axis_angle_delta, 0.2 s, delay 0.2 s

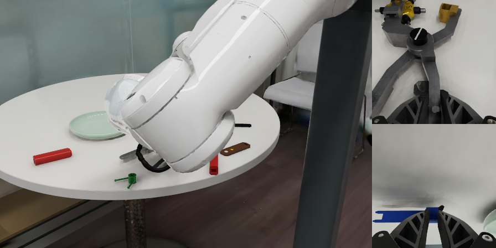R 601 -120 23, 66 5 -75, -6 100 1, 14. L 355 64 15, 12 -69 -71, -98 -18 0, 12. Camera -180 770 465, 53 -75 -39, -82 -58 0

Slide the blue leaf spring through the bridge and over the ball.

right position: -8.5 -0.8 3.8; rotation: 0.23 0.93 -0.29 24.5; gripper: 0.0
left position: 0.0 0.0 0.0; rotation: -0.20 -0.11 -0.97 0.1; gripper: 0.0
